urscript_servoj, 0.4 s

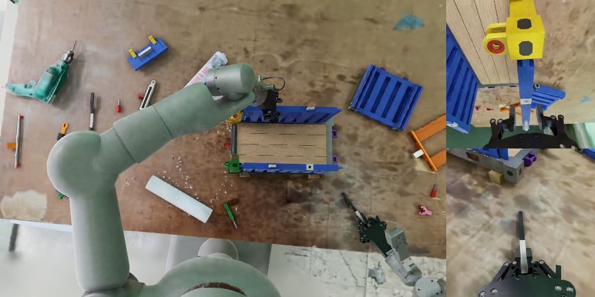R joints -1 107 -76 -101 68 -49 19, 248 -404 23, 64 54 -55, 66 -75 2, 8. L joints -109 11 110 -64 106 -42 49, 504 -73 226, 6 -49 -87, 99 14 -1, 31. Camera 265 32 1150, 12 2 -99, 16 -99 0
servoj([-0.0097, 1.8621, -1.3188, -1.7563, 1.1797, -0.8539, 0.3314]) # right
rq_move(227) # right
servoj([-1.9106, 0.1857, 1.9154, -1.1235, 1.8572, -0.7343, 0.8565]) # left
rq_move(145) # left

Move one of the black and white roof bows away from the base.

servoj([-0.0097, 1.8659, -1.3174, -1.7596, 1.1818, -0.8473, 0.3335]) # right
rq_move(177) # right
rq_move(141) # left
